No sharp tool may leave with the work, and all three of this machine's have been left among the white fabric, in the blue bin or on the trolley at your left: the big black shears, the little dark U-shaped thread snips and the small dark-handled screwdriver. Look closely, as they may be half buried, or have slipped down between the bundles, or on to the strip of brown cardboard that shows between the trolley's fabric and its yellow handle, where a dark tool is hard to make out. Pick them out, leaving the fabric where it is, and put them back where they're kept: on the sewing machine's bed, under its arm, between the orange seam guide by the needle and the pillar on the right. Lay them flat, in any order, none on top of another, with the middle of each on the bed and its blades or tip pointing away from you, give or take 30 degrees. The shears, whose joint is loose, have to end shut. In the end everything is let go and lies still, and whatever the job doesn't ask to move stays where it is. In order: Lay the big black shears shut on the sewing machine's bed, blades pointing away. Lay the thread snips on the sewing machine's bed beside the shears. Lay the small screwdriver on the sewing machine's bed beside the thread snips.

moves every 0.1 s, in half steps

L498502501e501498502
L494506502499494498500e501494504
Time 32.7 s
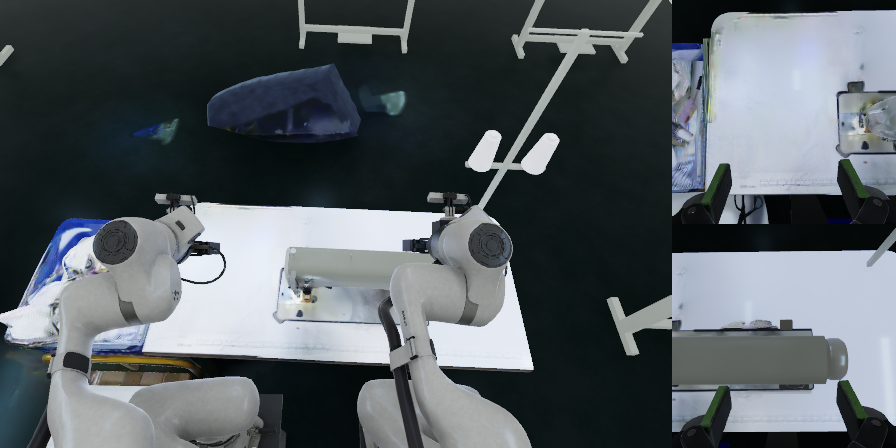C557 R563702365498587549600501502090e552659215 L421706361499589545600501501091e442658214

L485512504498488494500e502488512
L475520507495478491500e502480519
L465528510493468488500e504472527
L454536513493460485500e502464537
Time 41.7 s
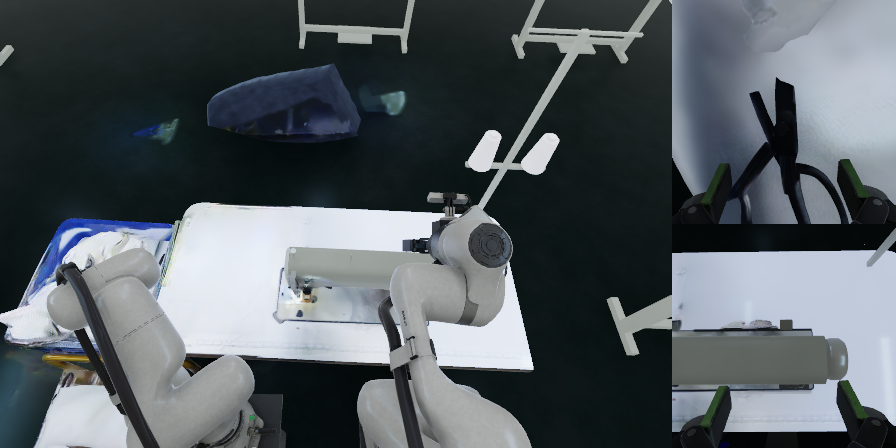C557 R563702365498587549600501502090e552659215 L376857285497596471404505527091e381698332

L503524495
L503522495500500500460
L503522495500500500460
L505520496500500500460
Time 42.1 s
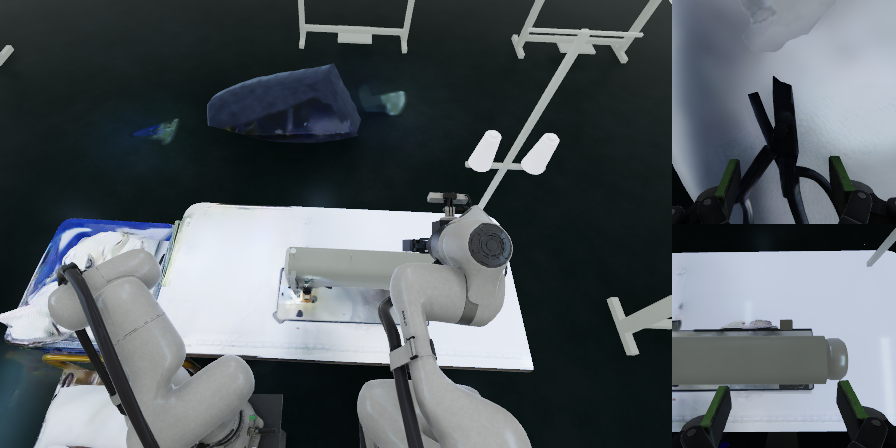C557 R563702365498587549600501502090e552659215 L376858285496596471404505528073e381699332

L503518497500500500460
L509516495497500497460
L518518491495500494460
L522520490497500493460
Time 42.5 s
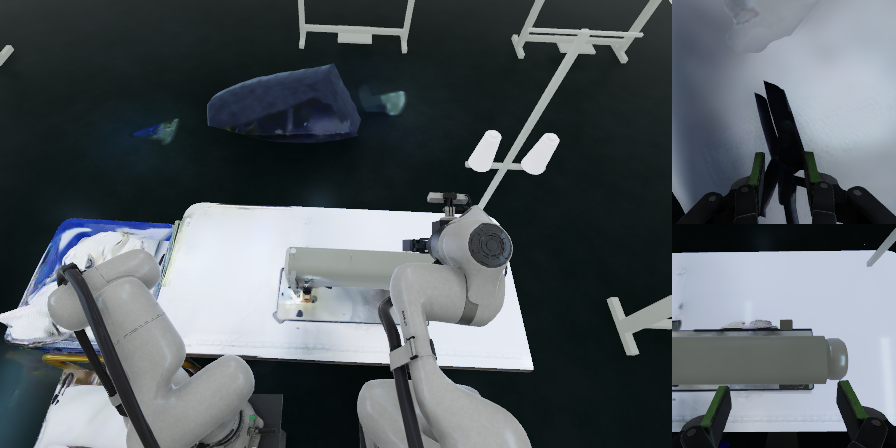C557 R563702365498587549600501502090e552659215 L373857286493596473404501528038e381699332

L528518490495500491463e502512506
L528518490495500491463
L528518490495500491463
L528518490495500491490
L528518490495500491490
L528518490495500491490
L528518490495500491490
L528504493498498488490
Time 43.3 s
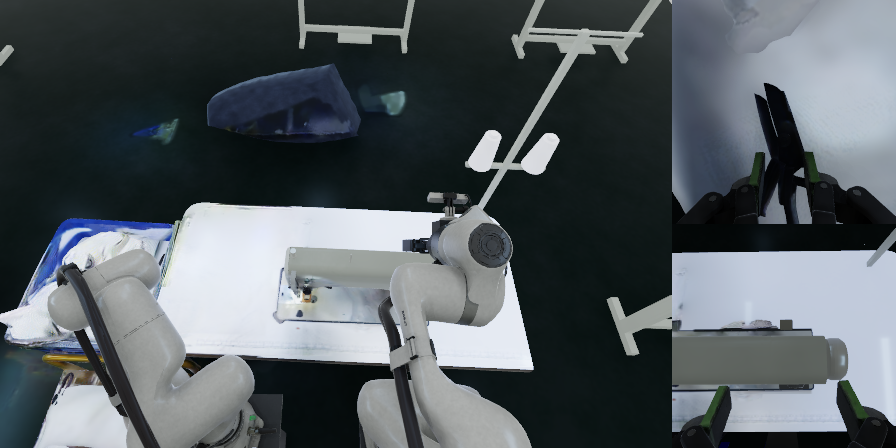C557 R563702365498587549600501502090e552659215 L373857286493596473404501528037e381699332

L529492497501498489490
L524468501506498488490
L519444505508498488490
L497404503507498489490
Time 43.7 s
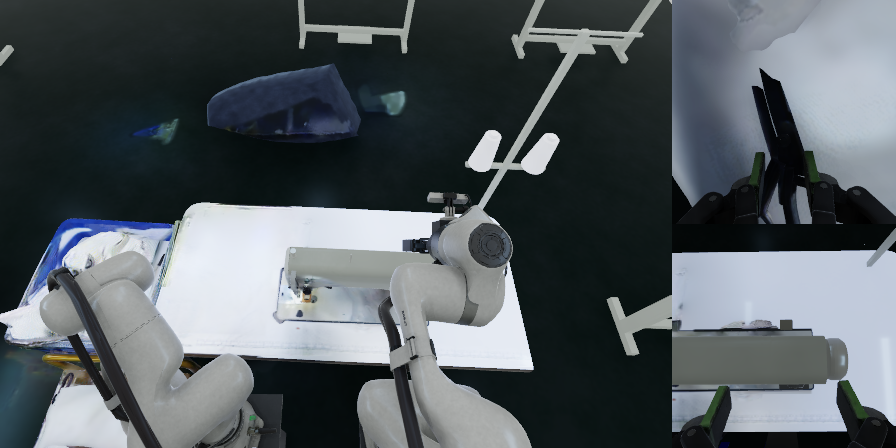C557 R563702365498587549600501502090e552659215 L374856286496597476404503528037e379695328

L472366500504498492490
L451336496502498493490
L463358499
L469352499
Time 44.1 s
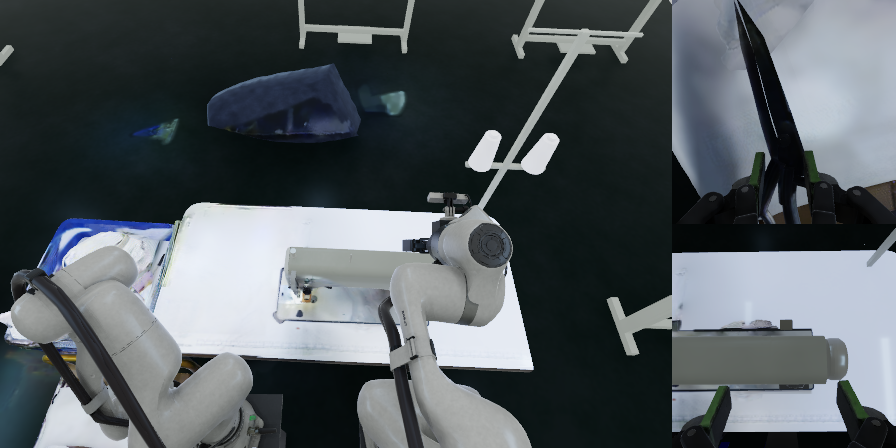C557 R563702365498587549600501502090e552659215 L367843286497597476404503527037e380680322

L472350497
L464340493
L479370499
L501406507
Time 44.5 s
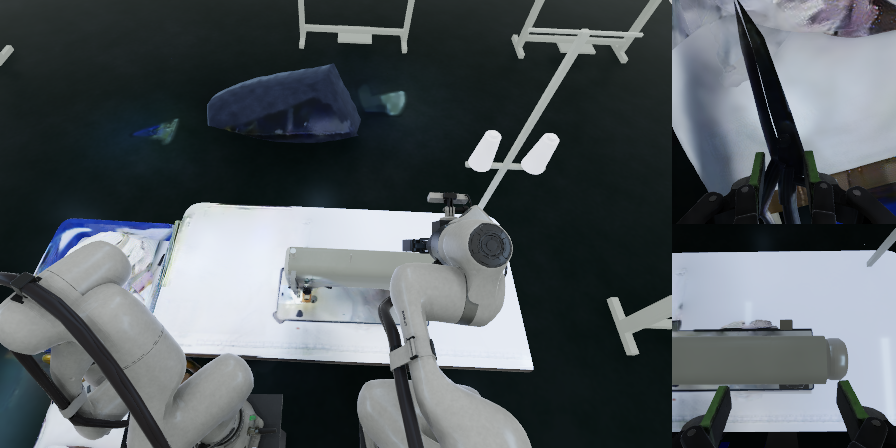C557 R563702365498587549600501502090e552659215 L357824284497597476404504526037e389660313

L522444511503504495490
L528468506502504496490
L524478501
L514482502
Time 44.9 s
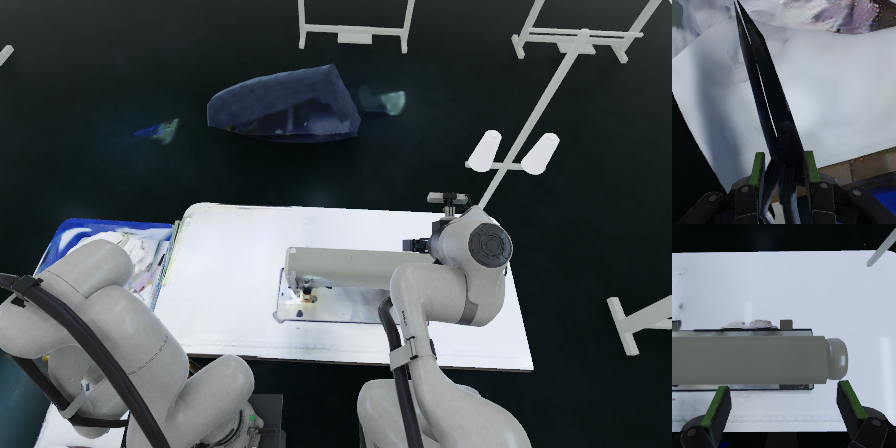C557 R563702365498587549600501502090e552659215 L361821285498597476404505528037e393655310

L503484503
L497488503
L494492502
L496496501
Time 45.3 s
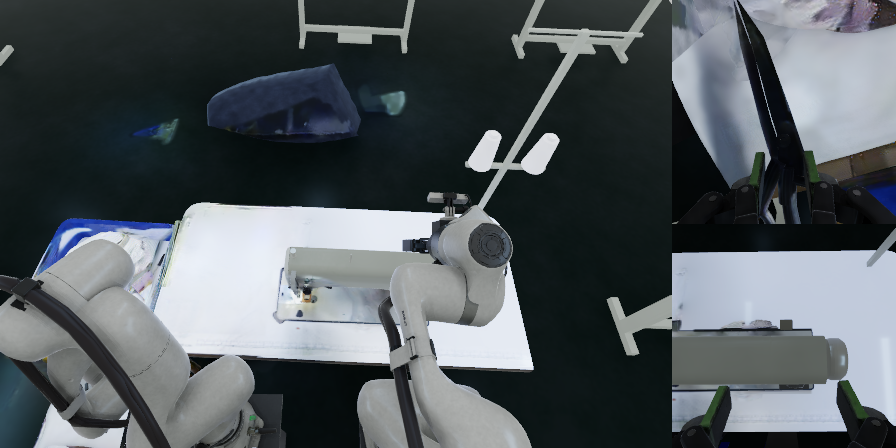C557 R563702365498587549600501502090e552659215 L361818285498597477404505528037e395653309

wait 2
L500504500
L499504498
L499504498
L499504498
L499504498
L499504498
L499504498
L497500500e500500500
L491490502e508490491
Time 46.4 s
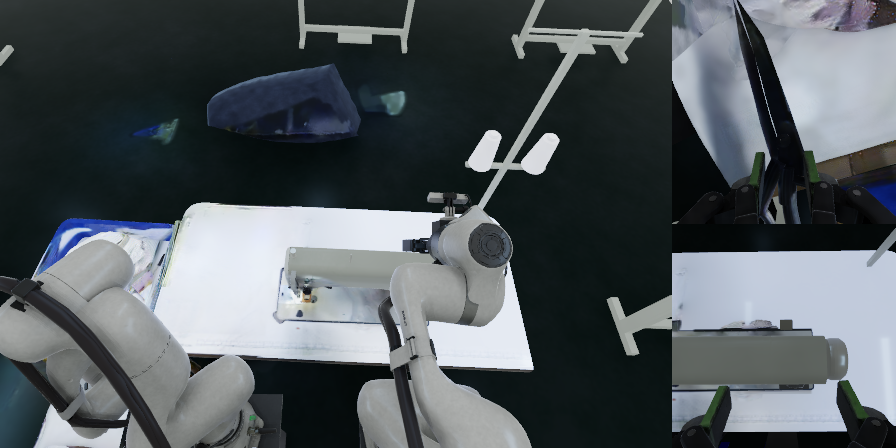C557 R563702365498587549600501502090e552659215 L361818286498597477404505529037e395652308

L483472504502500499490e521474478
L473448508504500502490e539454459
L467424516507502502490e561434436
L469404522511504501490e580418408
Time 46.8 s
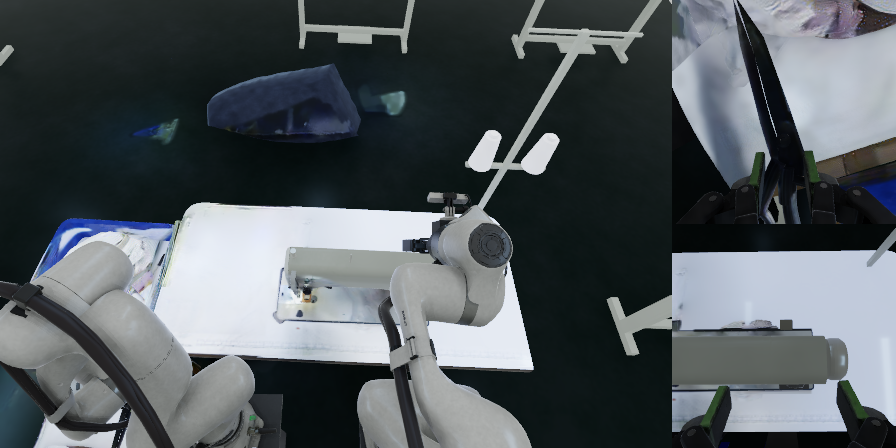C557 R563702365498587549600501502090e552659215 L357813284498597477405505531037e398648304

L479390525514502499490e595410378
L494384528517502496490e606412348
L513384528523502494490e614420322
L532392531527504492490e615438295
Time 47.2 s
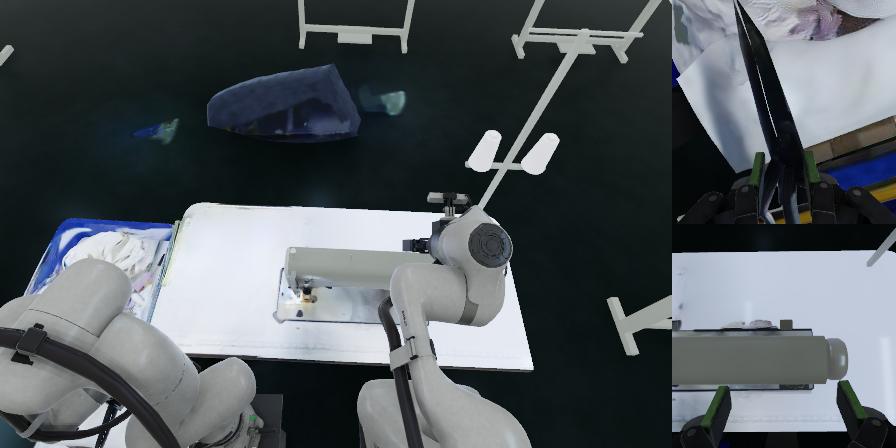C557 R563702365498587549600501502090e552659215 L354799285500598481407507536037e410638287

L547402527530504489490e616460274
L564416528532508485490e610488253
L585438542537512478490e596522233
L599460556540514476490e579556227
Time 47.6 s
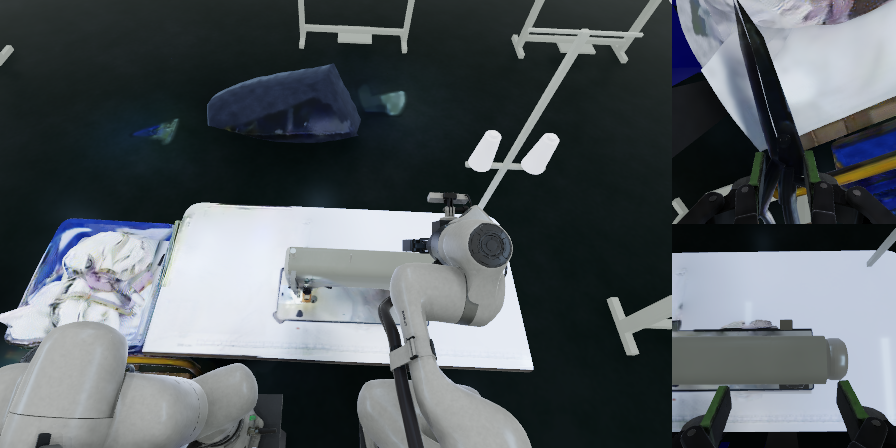C557 R563702365498587549600501502090e552659215 L362789284507599490410511542037e423635259

L605478564540518473490e560592232
L609492572540520473490e541622244
L609502579537522473490e522648262
L609510585536524474490e506668287
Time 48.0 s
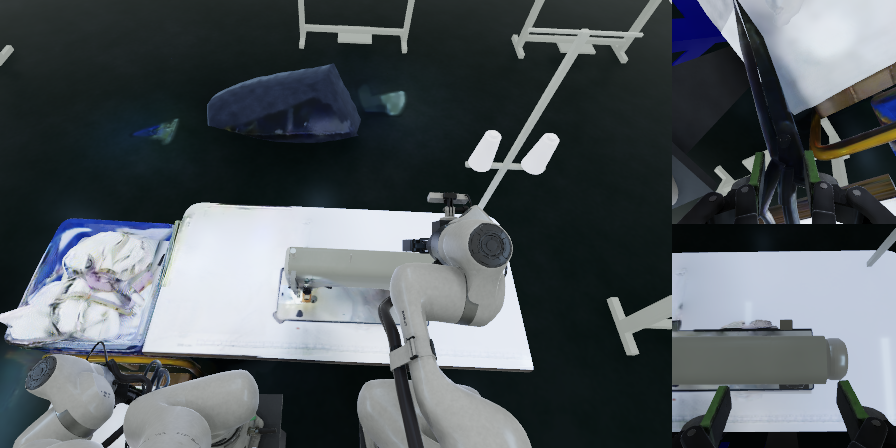C557 R563702365498587549600501502090e552659215 L380790289522597501419518555037e428648227

L604514588532526477490e492682314
L596516587531526478490e480686344
L586514585528524480490e476682374
L574512576523522484490e472670402
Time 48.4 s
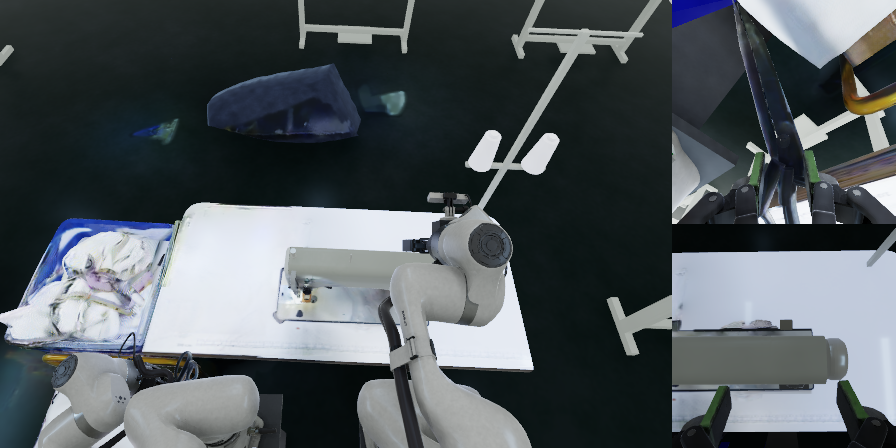C557 R563702365498587549600501502090e552659215 L398795298535593508432520570037e426669206

L559508568518518488490e474648426
L543504557515512490490e477622449
L522500544511506494490e484588467
L505498529506500498490e488556482
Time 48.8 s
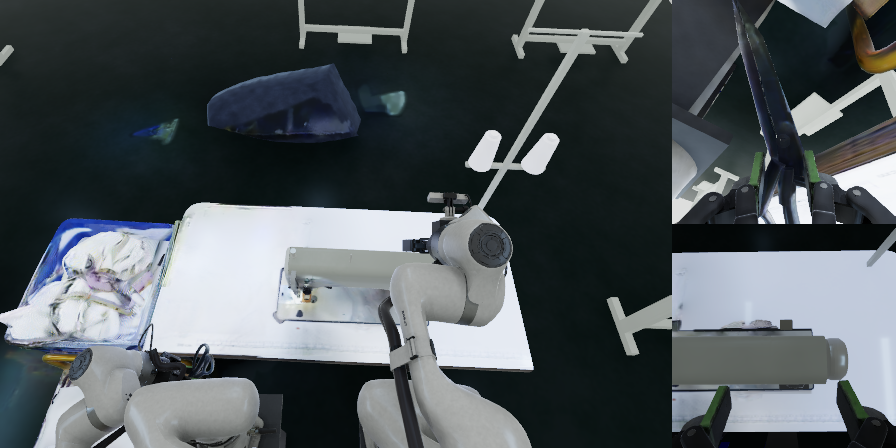C557 R563702365498587549600501502090e552659215 L407796305541590511440518578037e424685198

L493498516
L488498510
L488500507500494500490
L487500506500494500490
L487500506500494500490
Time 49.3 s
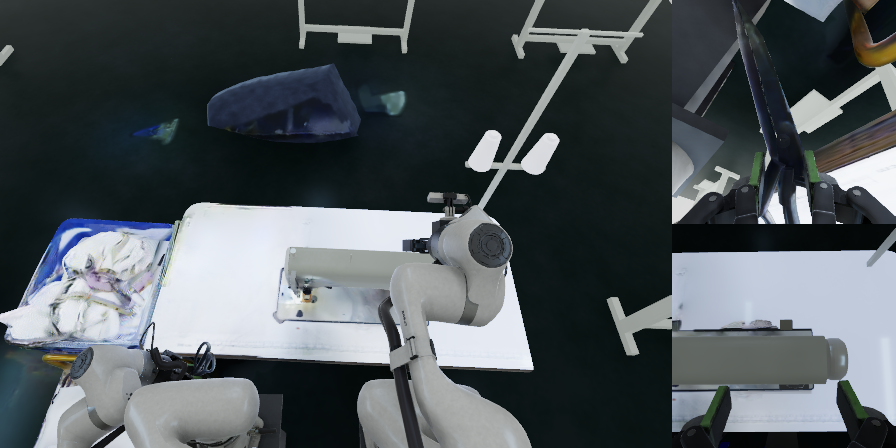C557 R563702365498587549600501502090e552659215 L407796306542590512441517579037e424687197

L487498506
L489500506
L493500503
L497500503
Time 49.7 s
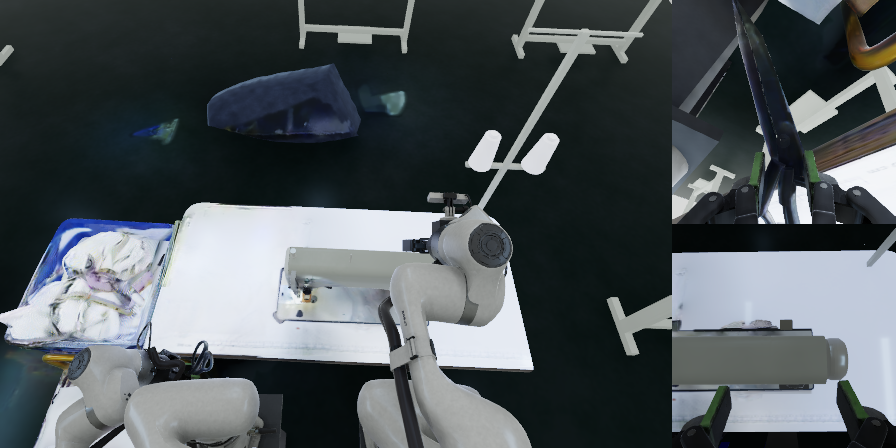C557 R563702365498587549600501502090e552659215 L406796306541590513439517577037e423688197

hold
hold
hold
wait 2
L517494505492514499490
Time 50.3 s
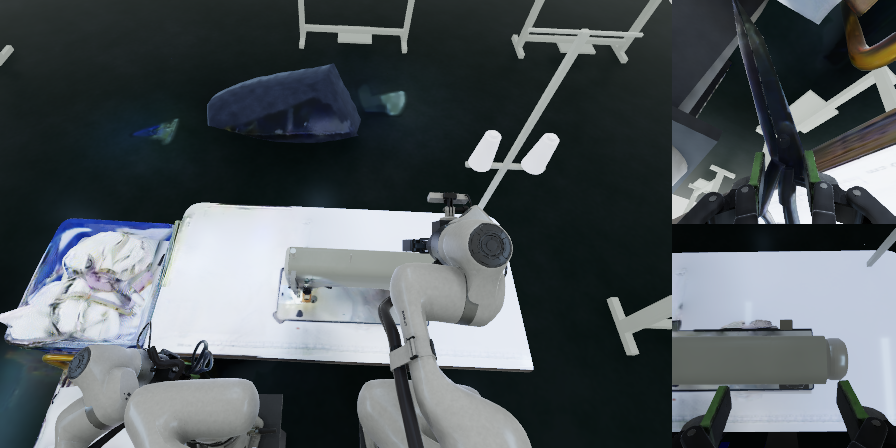C557 R563702365498587549600501502090e552659215 L406796306541590512439517577037e421689198

L532486508482528499490
L545478515476542502490
L550472521473548501490
L550470521473550504490
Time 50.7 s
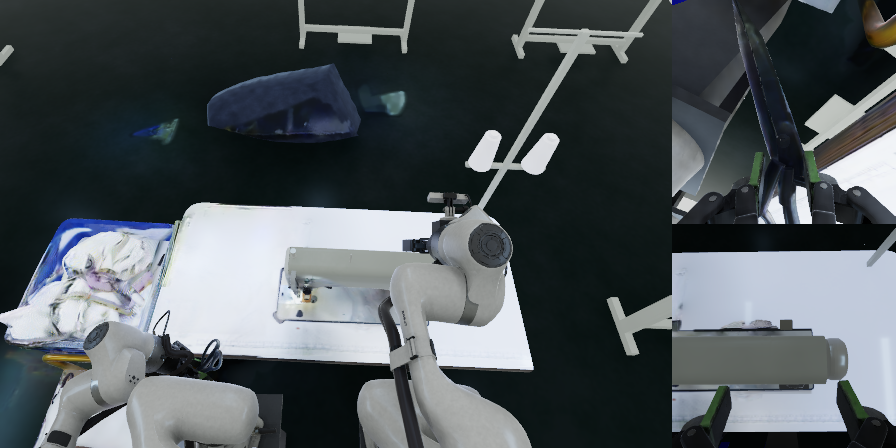C557 R563702365498587549600501502090e552659215 L412794308542591498452524584037e409688201

L548468518474550506490e351486589
L547468514476550509490e366486595
L547468511479550509490
L550466511483550511490
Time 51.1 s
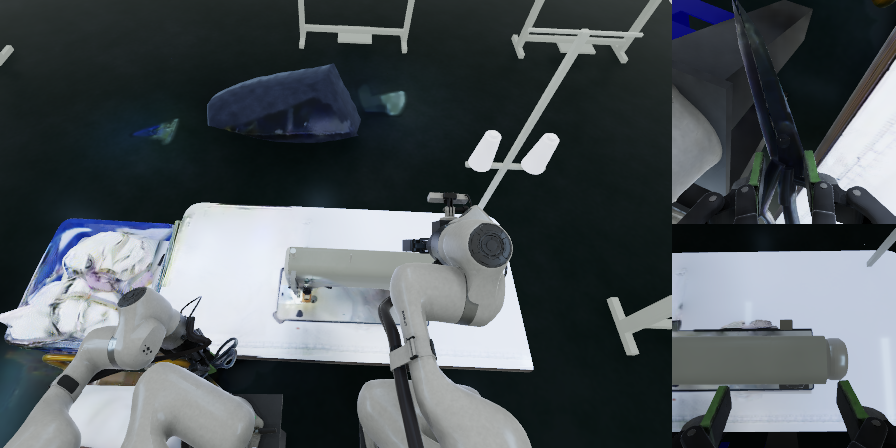C557 R563702365498587549600501502090e552659215 L421790311533591474477534591037e385686217

L550466511486552511490
L550468508487552513490
L552468507488552514490
L552470504491552515490e430486630
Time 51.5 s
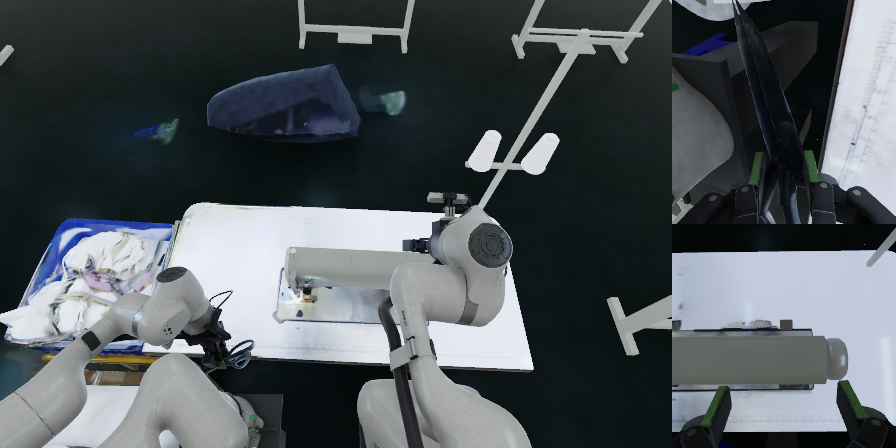C557 R563702365498587549600501502090e552659215 L430786313519591463500538593037e371685235

L551472503494554515490e441486634
L552476502497554515490
L556476499498554514490
L557478498500552513490
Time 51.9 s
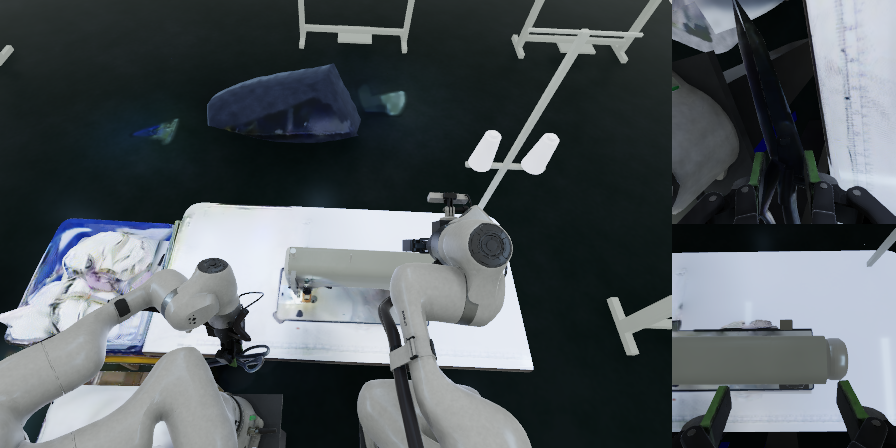C557 R563702365498587549600501502090e552659215 L439784314502592460523538589037e363684255

L557480495502554512490
L557482495504554512490e494484633
L558486492506554511490e503484631
L558488492509554508490
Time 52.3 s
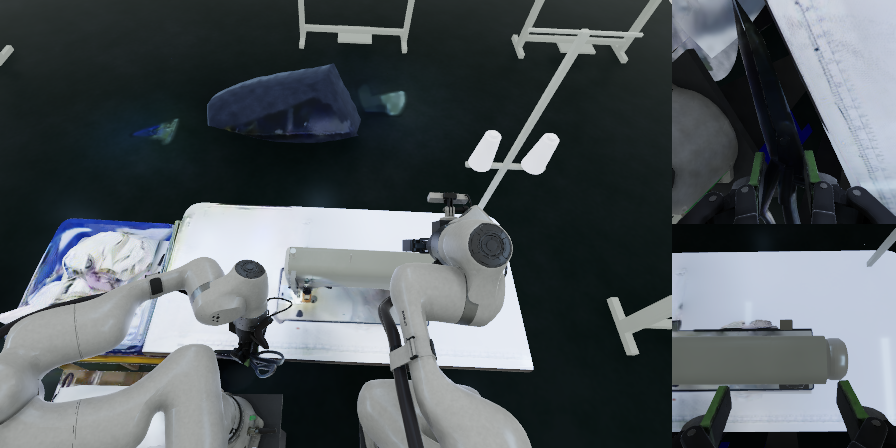C557 R563702365498587549600501502090e552659215 L449782314488593465546537581037e361683276

L559490494511554507490
L562494497512554503490
L564498500514554502490
L571500505516556497490
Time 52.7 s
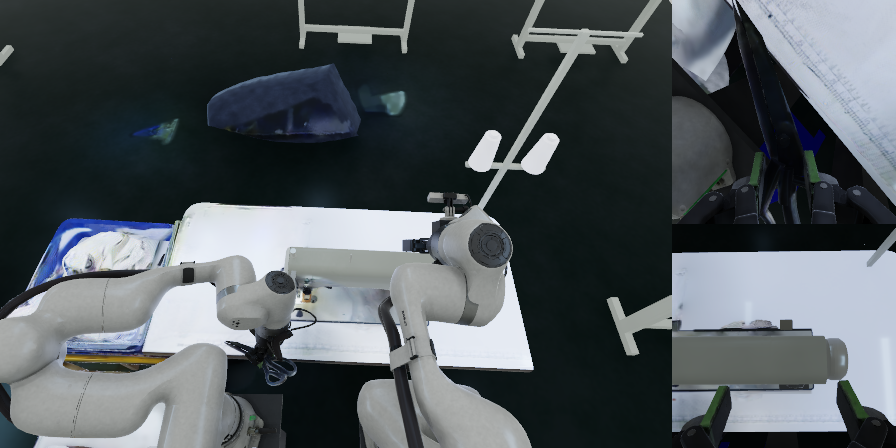C557 R563702365498587549600501502090e552659215 L460781313480594474566533568037e365682295

L576502508516556495490e548486615
L582504516517556492490e556486611
L586504521517556489490
L592506526514554486490
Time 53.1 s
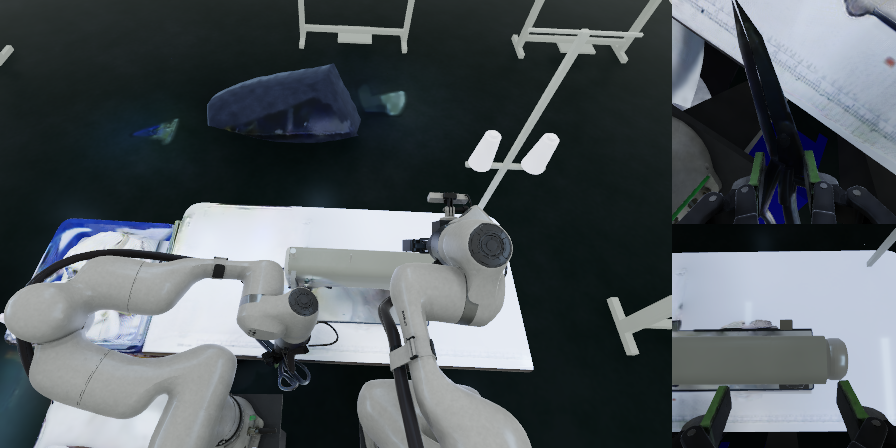C557 R563702365498587549600501502090e552659215 L472782314479597488583524550037e372682312

L594508527513554484490
L593512533513552484490
L592514539513550484490
L589516547517548486490
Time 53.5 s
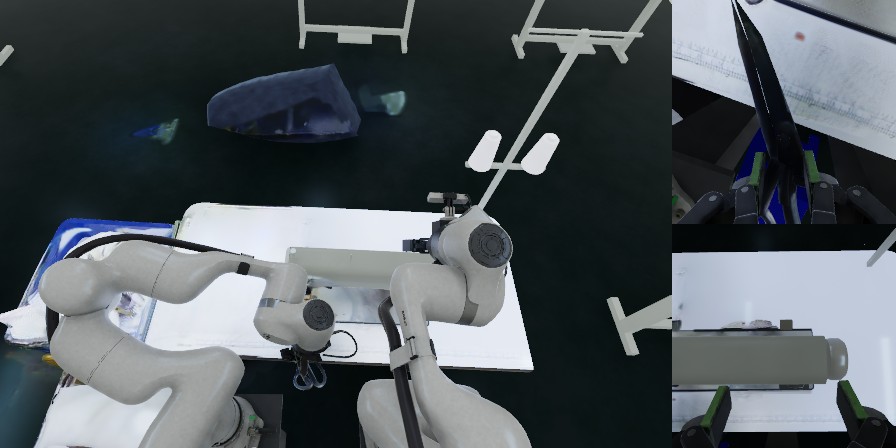C557 R563702365498587549600501502090e552659215 L487783317486599499594513531037e381683325

L587518554518548488490
L581520563522546490490
L578522568527546492490
L569522580532544495490
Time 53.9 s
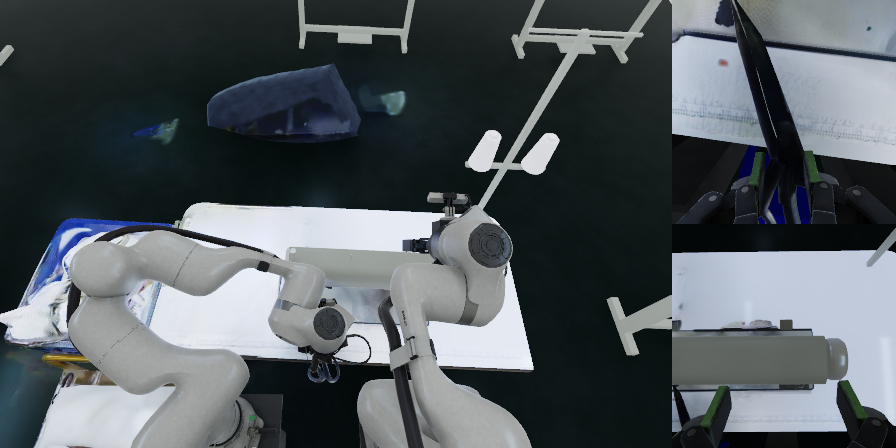C557 R563702365498587549600501502090e552659215 L499786324494599512599505512037e390683334

L562522586536542497490
L549516596543540499490
L541512603547538501490
L531502603551534503490
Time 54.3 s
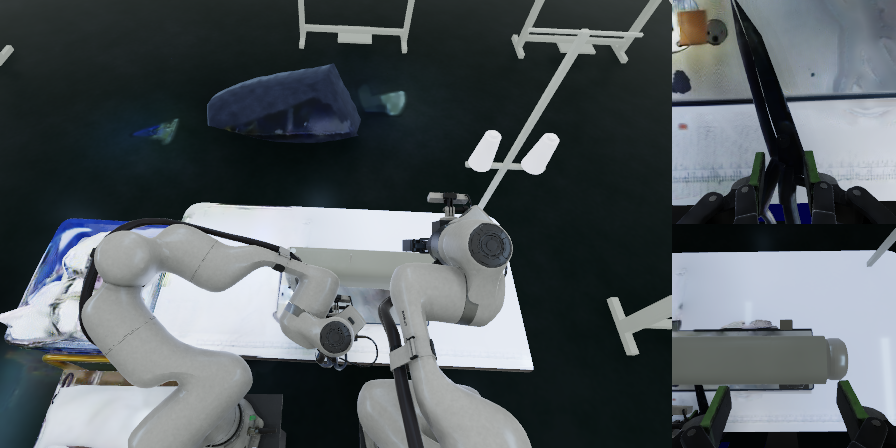C557 R563702365498587549600501502090e552659215 L507790336499595532600502497037e399681339

L524494601554532503490
L521494596551526503490
L517496592547522504490
L512506572534514504490
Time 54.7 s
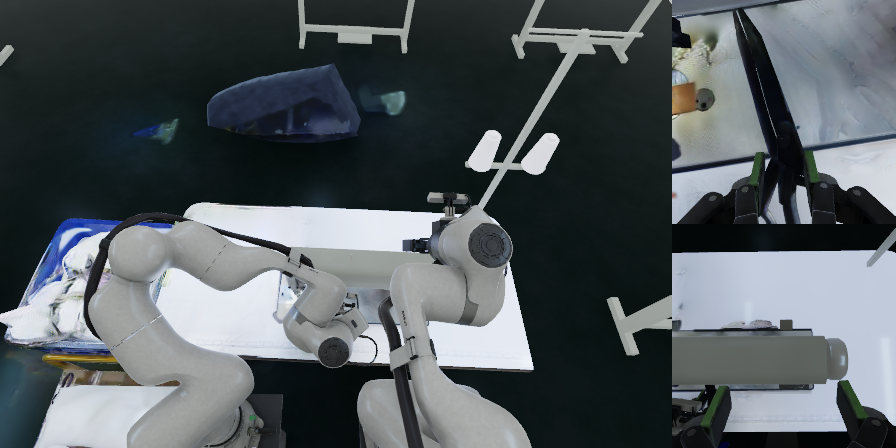C557 R563702365498587549600501502090e552659215 L511791348504586551599503486037e405678340

L508514558521510504490
L504516540514506504490
L499516531510506502490
L500516526510506502490
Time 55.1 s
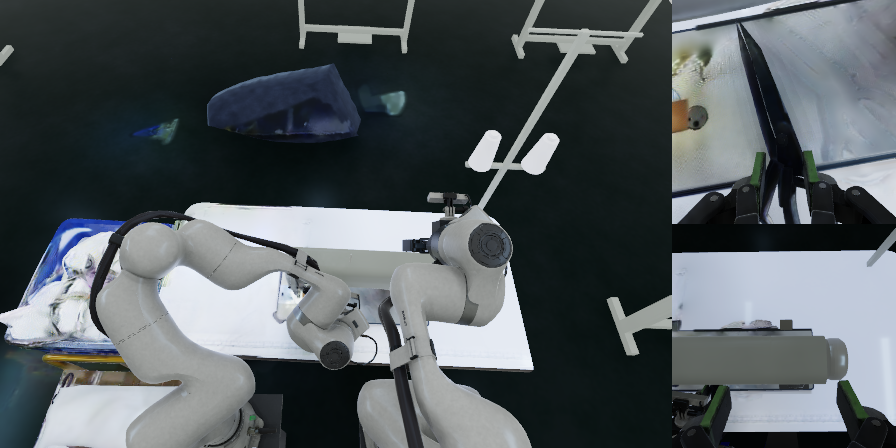C557 R563702365498587549600501502090e552659215 L511794352504584555599505485036e409677342

L499516521508506501490
L501510520507504502490
L499502518506504501490
L501496517506504501490
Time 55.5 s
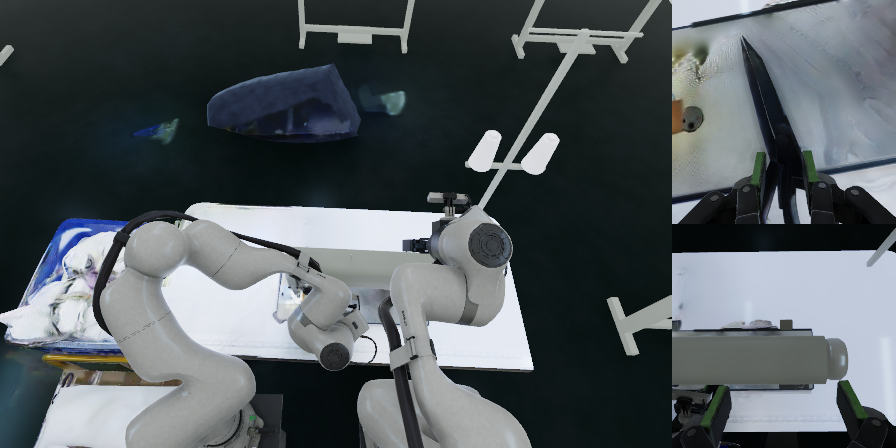C557 R563702365498587549600501502090e552659215 L511797353504583556599505485035e411678343

L500494516506504501490
L500494516506504501520
L500494516506504501520
L500494516506504501520
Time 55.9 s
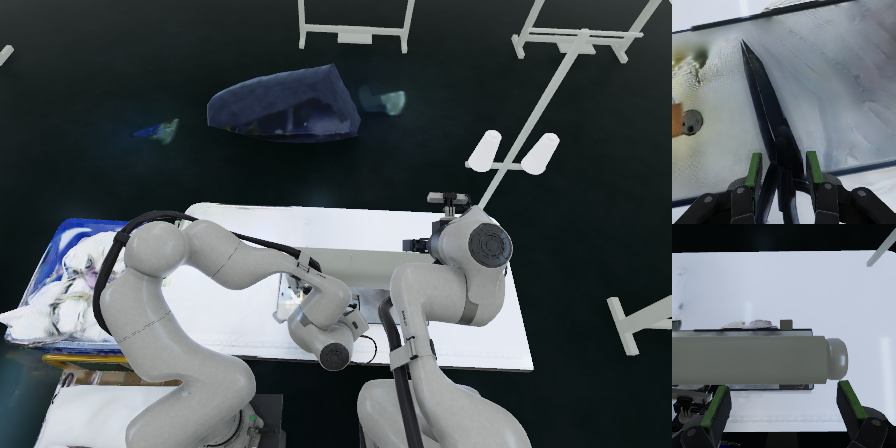C557 R563702365498587549600501502090e552659215 L512797354505582557599505484047e411678343

L499494511504504502513
L497498505
hold
hold
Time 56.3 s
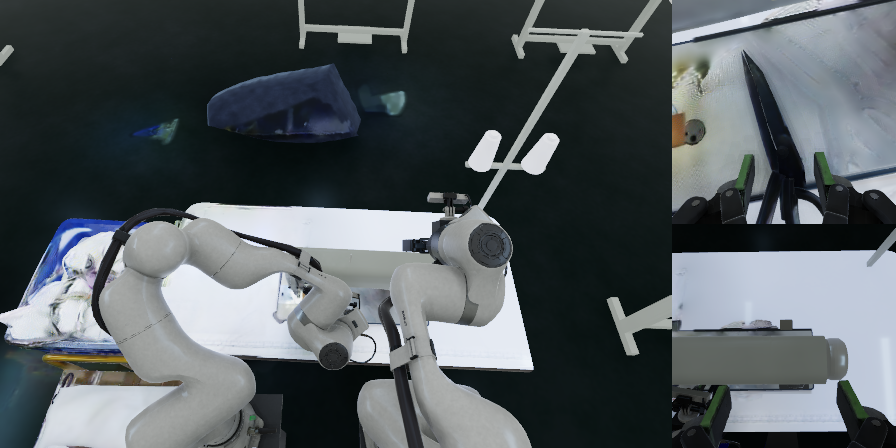C557 R563702365498587549600501502090e552659215 L512796355505581558598506483055e412675342

L497502497
L499502496
L499502496
L499502496
L499502496
L498488494
L498474494
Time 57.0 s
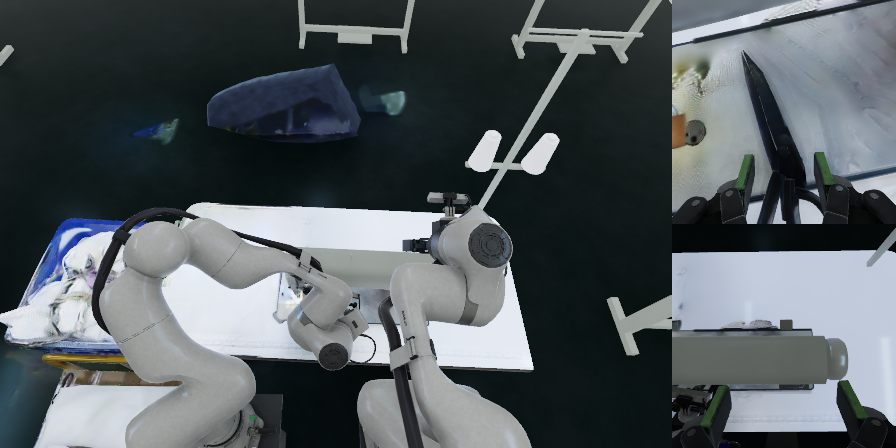C557 R563702365498587549600501502090e552659215 L512796355505581558598506483055e412675341

L498456488
L496440483
L492450486
L487468493
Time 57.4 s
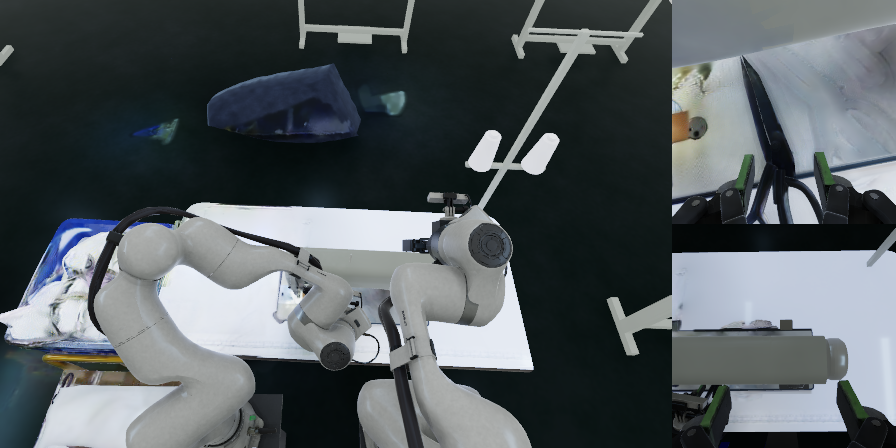C557 R563702365498587549600501502090e552659215 L513791353506582557599504484055e411673340

L483484498
L484490500
L487490500
L487490500
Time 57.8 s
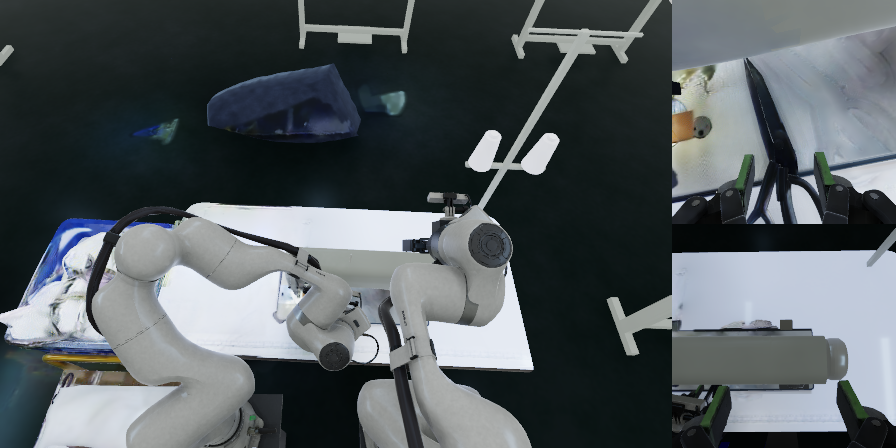C557 R563702365498587549600501502090e552659215 L513789353506582558599505484055e410672339

L490492500
L493494501
L494496499
hold
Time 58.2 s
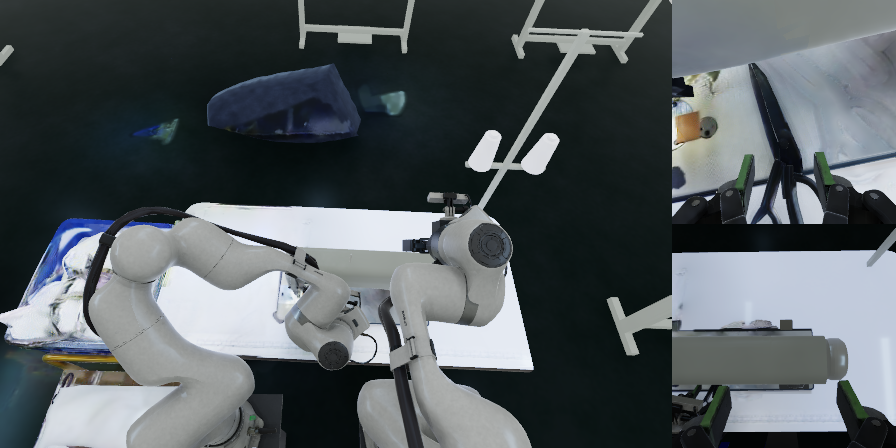C557 R563702365498587549600501502090e552659215 L511788353505582557598506483055e409671338

hold
hold
hold
hold
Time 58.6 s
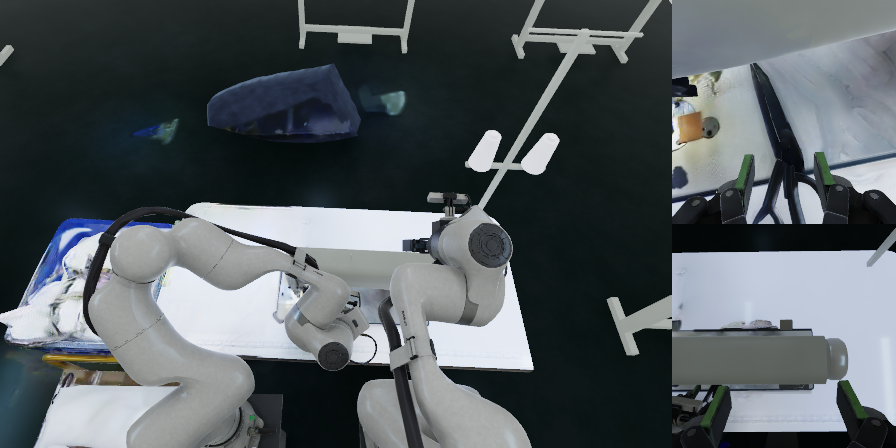C557 R563702365498587549600501502090e552659215 L511788353505581558598506483055e408671337

hold
L494464474496500498500
L487426449493500498500
L466390448488500497500
L443372461482500497500
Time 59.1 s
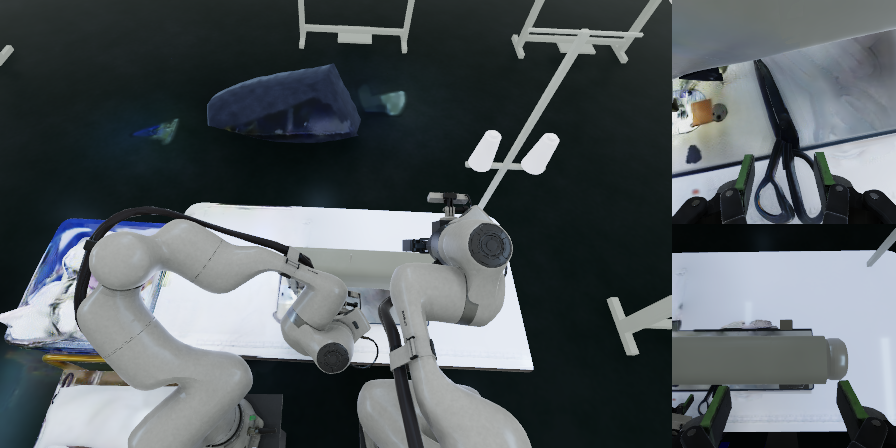C557 R563702365498587549600501502090e552659215 L510777346504584554598506483055e401668331

L424368479481498495508
L420366487478496492508
L420368487480492488509
L420366487486490488500
